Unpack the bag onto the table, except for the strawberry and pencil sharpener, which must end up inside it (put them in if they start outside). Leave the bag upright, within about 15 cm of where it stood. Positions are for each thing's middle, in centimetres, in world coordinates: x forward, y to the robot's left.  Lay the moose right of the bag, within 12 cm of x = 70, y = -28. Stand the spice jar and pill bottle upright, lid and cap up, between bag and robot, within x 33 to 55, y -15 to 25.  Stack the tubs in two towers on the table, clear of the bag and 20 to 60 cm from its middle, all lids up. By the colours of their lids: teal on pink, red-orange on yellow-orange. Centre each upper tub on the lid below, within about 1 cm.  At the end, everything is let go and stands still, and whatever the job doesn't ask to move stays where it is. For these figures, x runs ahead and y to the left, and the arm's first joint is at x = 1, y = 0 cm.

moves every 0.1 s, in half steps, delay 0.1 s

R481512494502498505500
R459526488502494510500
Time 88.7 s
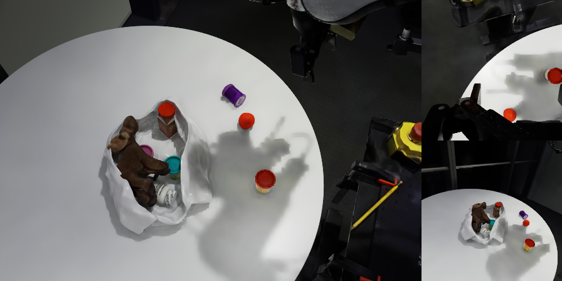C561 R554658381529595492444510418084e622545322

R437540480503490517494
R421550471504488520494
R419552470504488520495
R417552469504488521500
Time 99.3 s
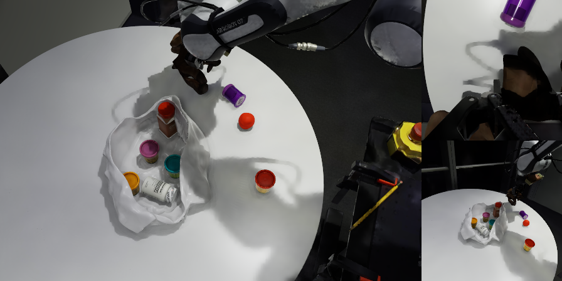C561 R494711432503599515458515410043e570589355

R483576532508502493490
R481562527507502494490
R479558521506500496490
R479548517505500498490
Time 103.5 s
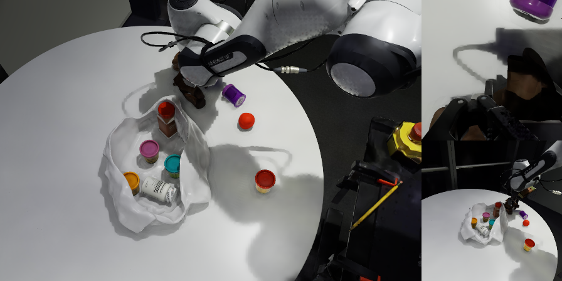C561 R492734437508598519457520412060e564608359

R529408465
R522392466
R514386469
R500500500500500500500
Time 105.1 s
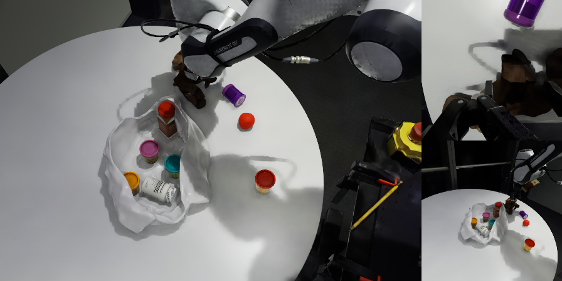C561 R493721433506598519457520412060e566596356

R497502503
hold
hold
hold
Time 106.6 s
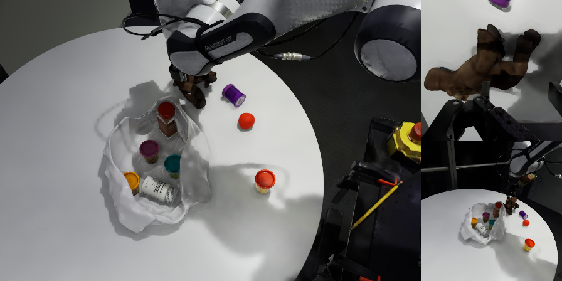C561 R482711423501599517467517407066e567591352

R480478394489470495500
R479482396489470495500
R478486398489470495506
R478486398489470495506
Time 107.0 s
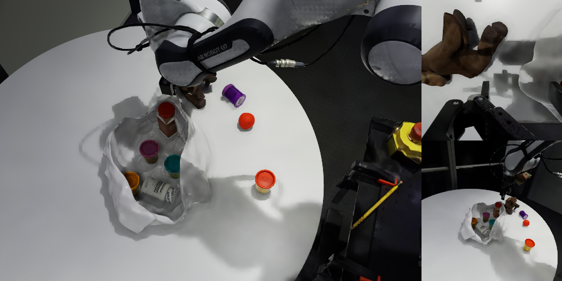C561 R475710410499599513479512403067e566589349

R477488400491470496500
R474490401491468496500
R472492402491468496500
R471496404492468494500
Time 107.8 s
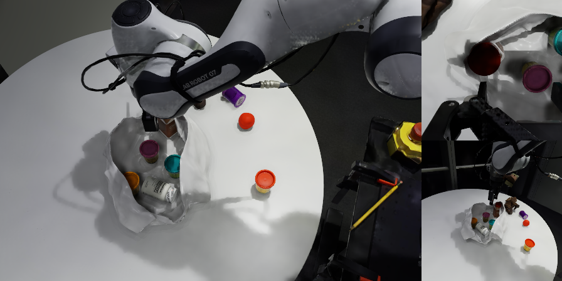C561 R464710384498600504504504400072e563589344

R480510461495482496500
R485512469497484497500
R487510475497486497500
R490510478497488497500
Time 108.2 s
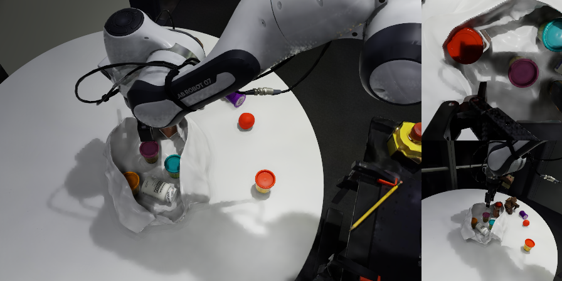C561 R461712378498600501510502401072e562591344

R492510479497488497500
R492510479497488497500
R492510479499488497500
R493508481499490497500
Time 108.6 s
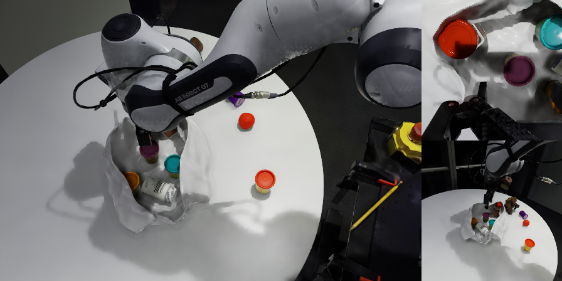C561 R459714376498600500513501401072e561593344

R496504485499492497500
R497500488499492497500
R498498490499492497500
R500496491499494497500
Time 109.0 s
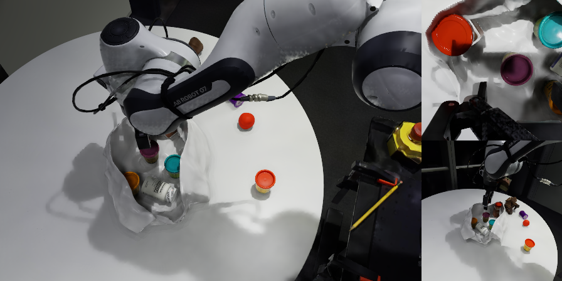C561 R459715375498600500515500401072e560594344

R501496492499494497500
R501496492499494497500
R501496492499494497500
R500498496
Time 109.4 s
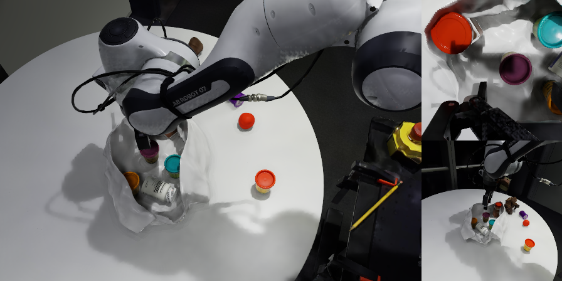C561 R459715375498600499516500401072e560594344

hold
hold
hold
hold
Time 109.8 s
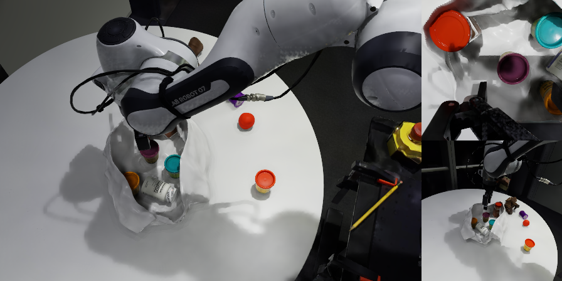C561 R459715374499600499518499402072e560595344

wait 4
R495520502
R490540502
R492562503
R492576503
R491576505
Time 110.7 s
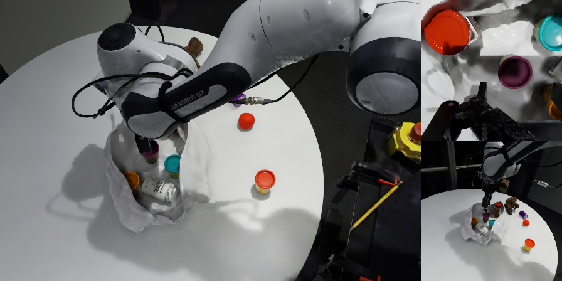C561 R459720374500600499518499402072e559598344

R487572505
R490562502
R493554501504500506500
R493534501504500506500
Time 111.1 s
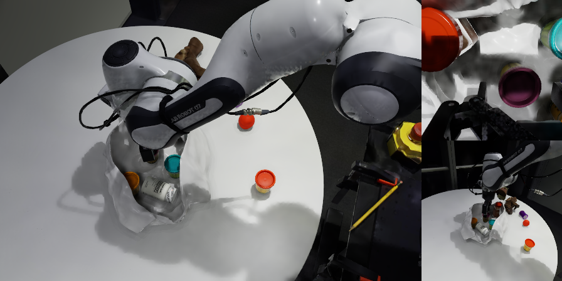C561 R460730374501600498518498402072e557605345

R491518500505502504500
R490504502
R489498504
R489498504
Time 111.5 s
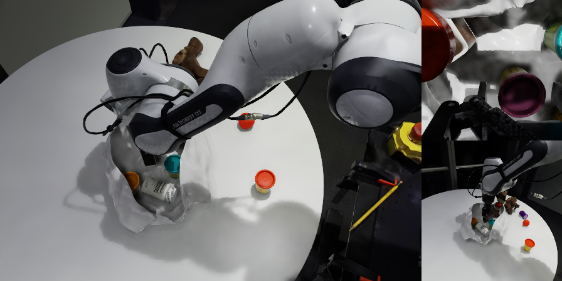C561 R460734373501600498518498402072e556607345

R492500503
R494500504503502503460
R497502503504502502460
R499502502502502501460
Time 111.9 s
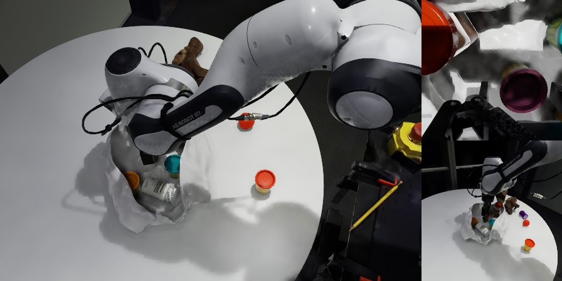C561 R458733374499600499518499402064e556607345

R502502501500502500460
R503502499500500500460
R503502499500500500460
R503502499500500500460
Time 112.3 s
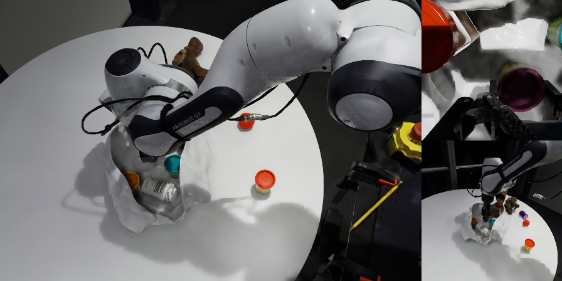C561 R458733374499600500518500402051e556607344

R504502500
R504502500
R504502500
R504502500
R504480500
R504460500
R504436500
R505414498
R512392497
R522378495
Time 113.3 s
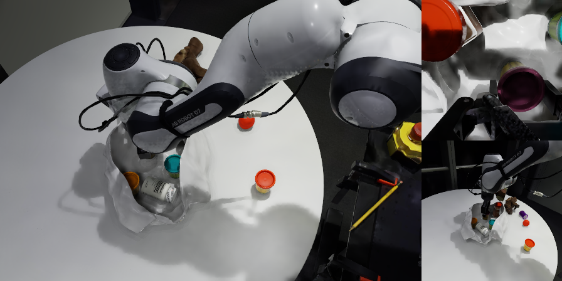C561 R456728375497600501518502402051e557604344

R551364494496500494490
R575352494496500494490
R601374495494500493490
R620398492494500493490
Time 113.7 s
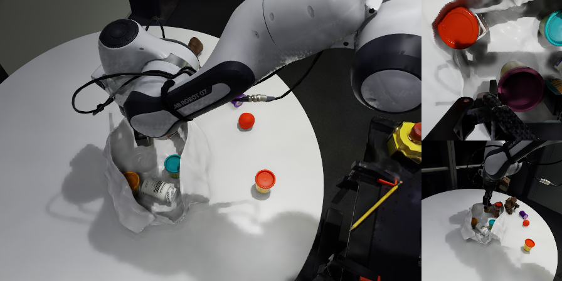C561 R458713377496600502517503402051e561593343

R630424488494498495490
R605448481493496497490
R600464482494496499490
R599472481494494499490
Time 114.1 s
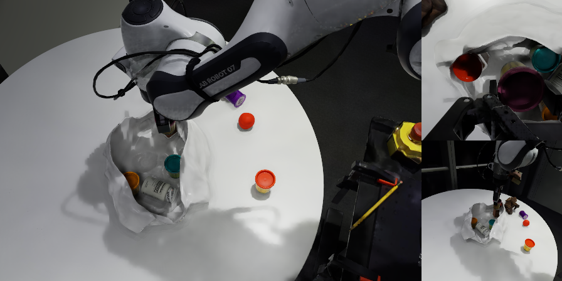C561 R473704379499600502515503401051e570579343

R606476484493494501490
R586476484495494502490
R587478487495496502490
R590482486495496502490
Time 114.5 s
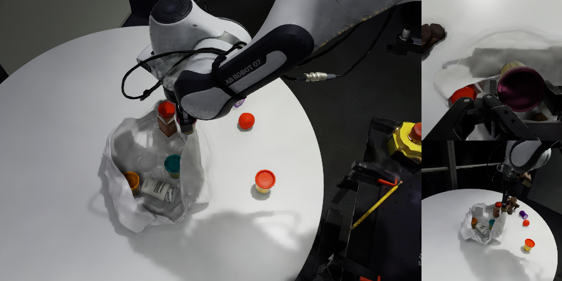C561 R485704379500600502515502401051e576572342

R599488485495494502490
R581486486495494502490
R584490489495494502490
R586494490497496503490
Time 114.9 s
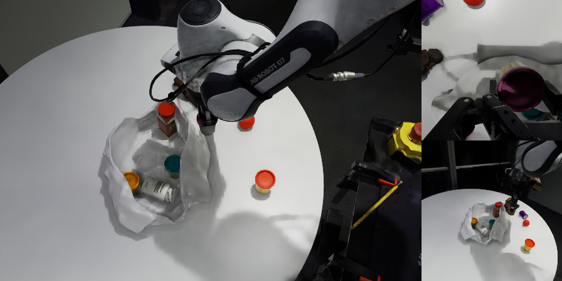C561 R497706379500600502515502401051e581567342

R594500492496496505490
R576496492497496503490
R578498493497494503490
R579500494497494503490
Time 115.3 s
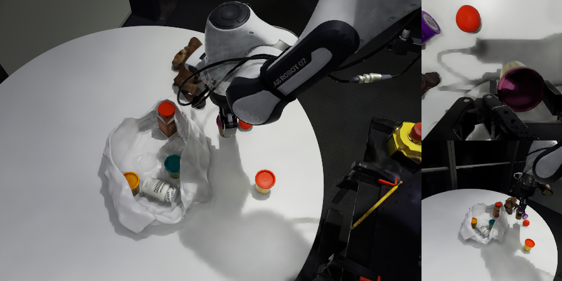C561 R509709380500600501515501401051e585564343

R588508496497494503490
R571502497
R573506498
R573510498
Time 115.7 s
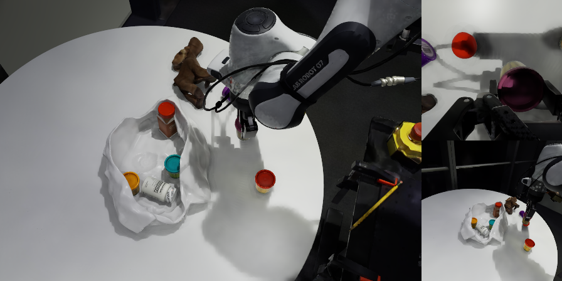C561 R520713380500600500516500401051e588562343

R581516499
R564508498
R565514501
R565518501
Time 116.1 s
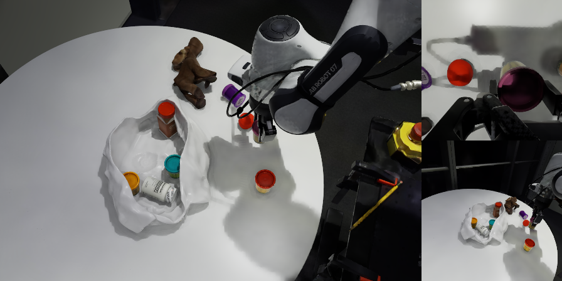C561 R531718381500600500516500401051e590562345

R567524502
R554520502
R536528503
R519532502
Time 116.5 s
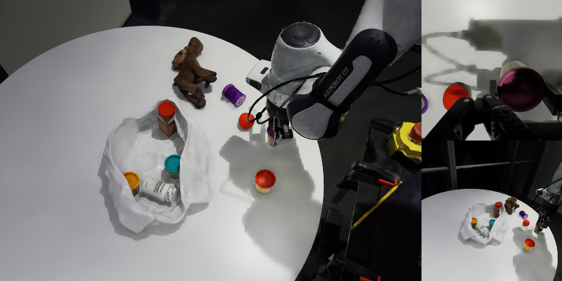C561 R540722381500600500515500401051e591563347

R508536501
R503534503
R500530504
R495524506
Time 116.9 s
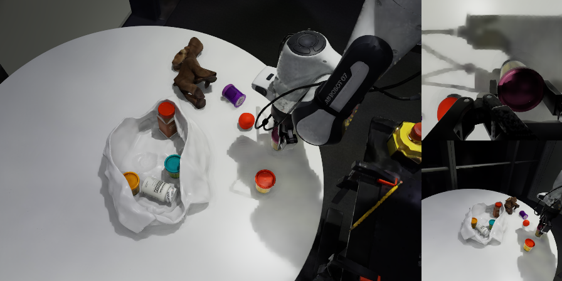C561 R543728380499600499515500401051e589565349

R492520507500494500490
R490518508502494501490
R487518509502494501490
R484520510502494501490
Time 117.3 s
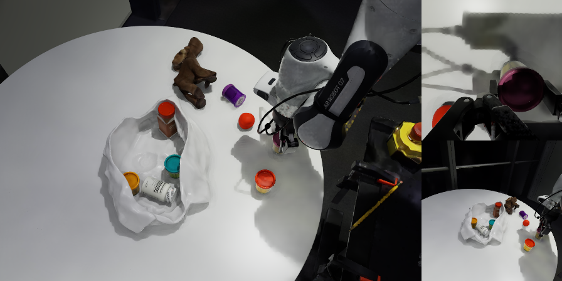C561 R544731380499600499515500401051e587567351

R485516509500494500490
R484510510500494500490
R484504510
R484500510500494500490
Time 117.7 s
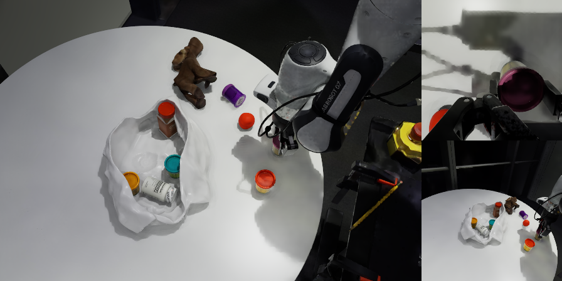C561 R544733380499600499515500401051e585569352

R484498510
R488498508
R494500504
hold
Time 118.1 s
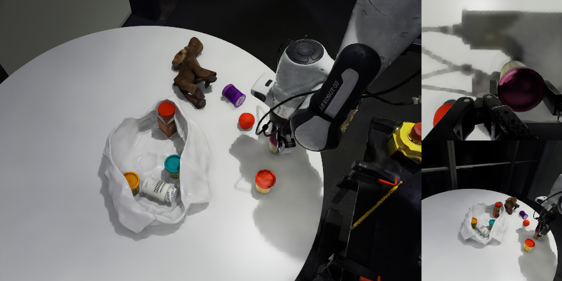C561 R542733381498600500517501401051e585569352

R502502496
R502500496
hold
hold
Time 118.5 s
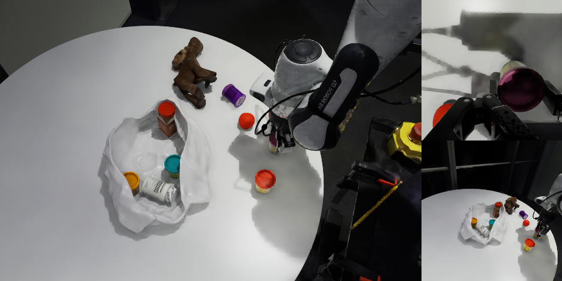C561 R542733381499600500518500402051e585570352

hold
hold
hold
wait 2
R502498501500500500520
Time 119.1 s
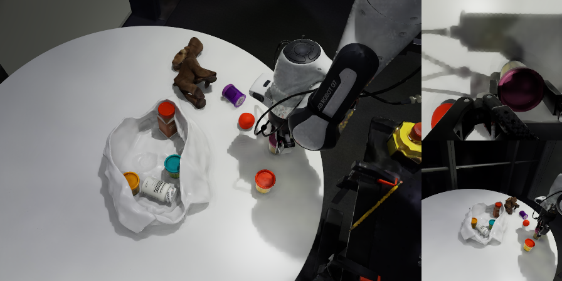C561 R542733381499600499518500402051e585570352

R502498501500500500520
R502498501500500500520
R502498501500500500513
hold
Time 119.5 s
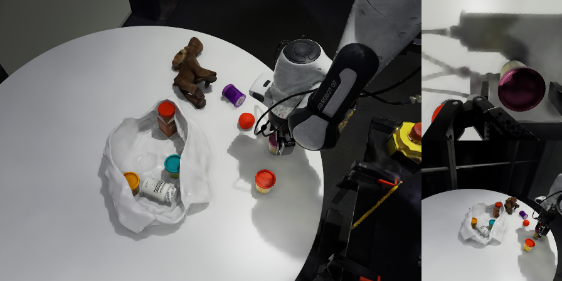C561 R542733381499600499518500402069e585570352

hold
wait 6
R501474498
R501450498
R485428495501500498500
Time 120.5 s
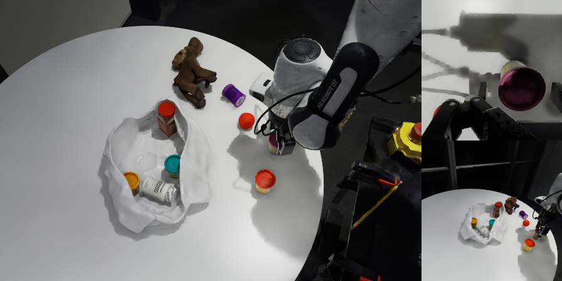C561 R542733381499600499518499402071e586569352

R470412489502500496500
R448422479503500493500
R430438471504502491500
R412456467505502489500
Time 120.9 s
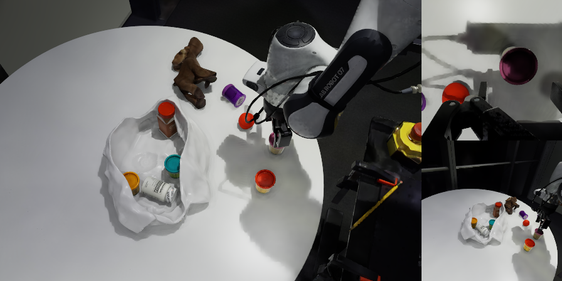C561 R538722381502600500520499402071e590563347

R429478477504504491500
R429486483504504491500
R426492489503504488500
R415492488504504486500
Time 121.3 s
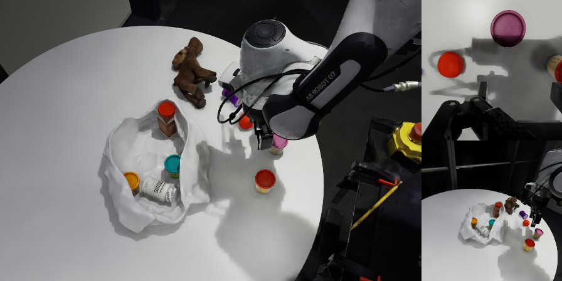C561 R527715376506600500521499402071e588561341

R427500491505504489500
R418506487505504489500
R414512486505504489500
R404510485506504487500
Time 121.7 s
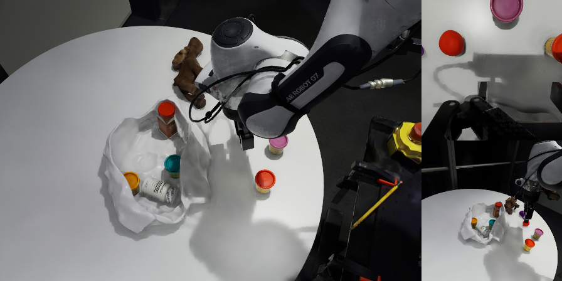C561 R517711373511599502521499402071e585563339

R419514490504504491500
R414516487505504489500
R410518486505504489500
R400516483506504487500
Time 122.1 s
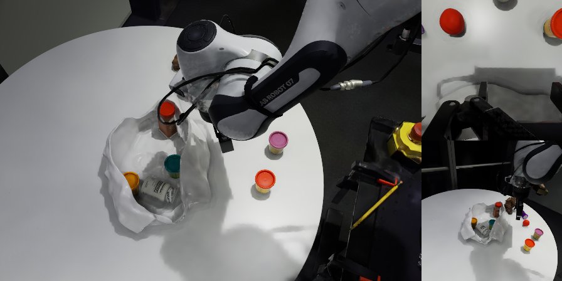C561 R506709371516599503521499402071e579567338

R414520486504504491500
R410522481505502489500
R408526480505502489500
R396526477506502487500
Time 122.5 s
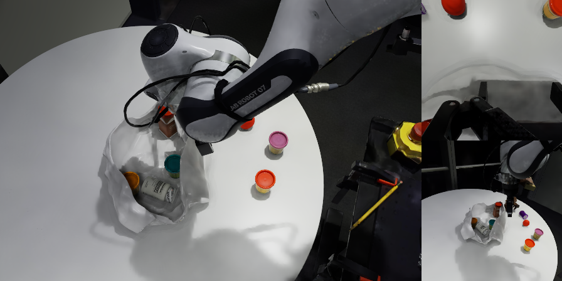C561 R495707368521598504522499402071e573572337

R410528481504504491500
R411534479504504491500
R416540482504504491500
R419540481504502491500
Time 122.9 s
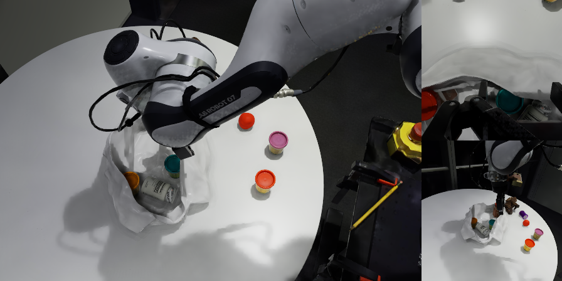C561 R485707366525597505522499402071e566580336

R423540481503502493500
R431540482505502494500
R447538485504502495500
R457542487504504495500
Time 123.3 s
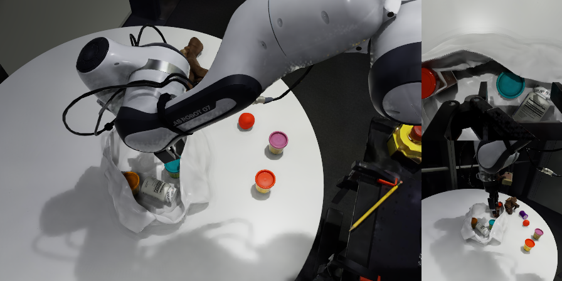C561 R477708364529596505522499402071e560589336

R466544489503504497500
R470546489
R473546488503502497500
R473546486504502495500
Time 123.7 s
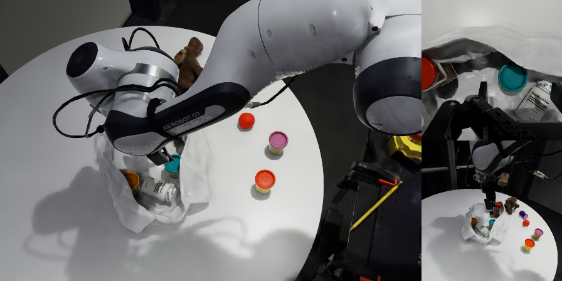C561 R474711364530595506522499402071e558594336

R474544484504502495500
R474542484
R478536486
R481532489
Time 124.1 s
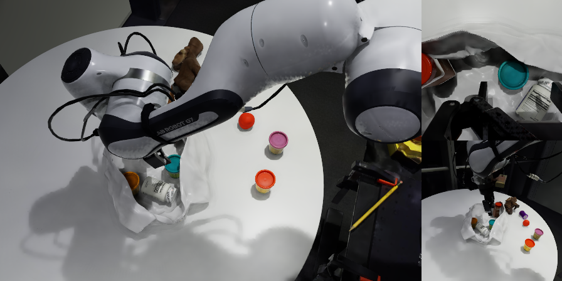C561 R472713364532595506522498402071e556598335

R485528489
R487526490
R490526489
R490526489
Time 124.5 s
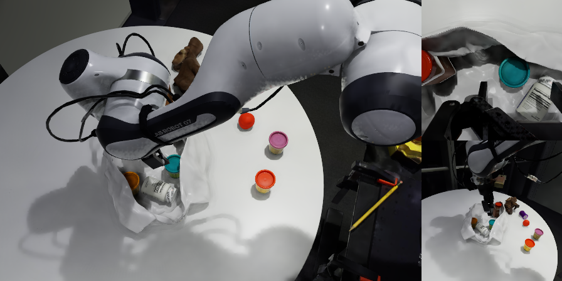C561 R471713364532594506522498402071e555600335

R492526490
R492520494
R494510499
R497502503
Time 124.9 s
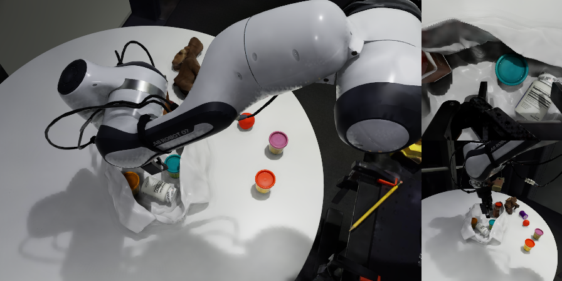C561 R471717362533594507521500402071e554603334

R499496506
R500494504
R502494501
R503496497
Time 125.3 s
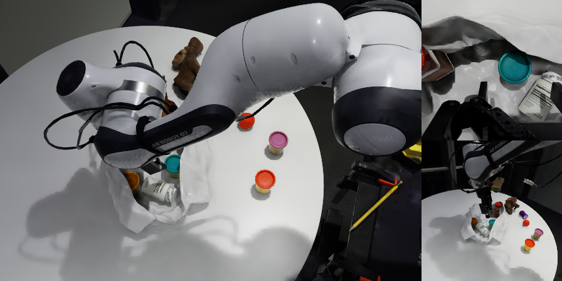C561 R470717363532594508521501402071e554604334

R506498496
R506498496
R506498496
R506498496
R506498496
R506498496
R506498496
R503498497
R503496497
R501496498
hold
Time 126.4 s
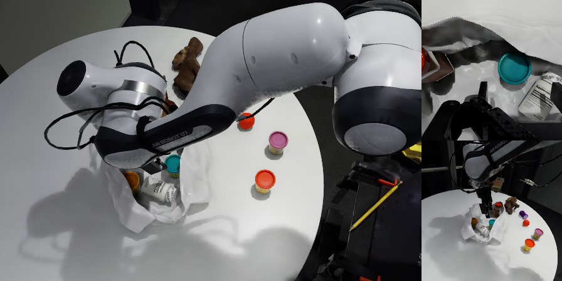C561 R470717362533594508521501402071e554603334

hold
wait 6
R508518506
R518532513
R524552515
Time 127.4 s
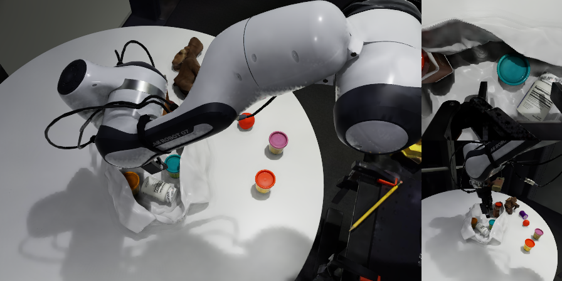C561 R471717362533594507521500402071e554603334

R524566515
R520568514
R516568509
R506564505
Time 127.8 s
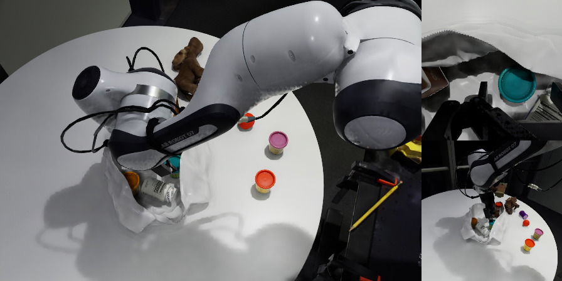C561 R476724364534594506520498402071e554603336

R499560502505498504500
R493546501505498504500
R489532504505498504500
R486520507505500504500
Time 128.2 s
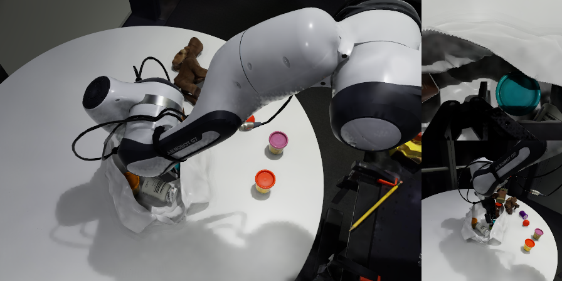C561 R478731363534594505520498402071e554605336

R486514507505500504500
R486512507505500504500
R486512507505500504500
R488512508505500502460
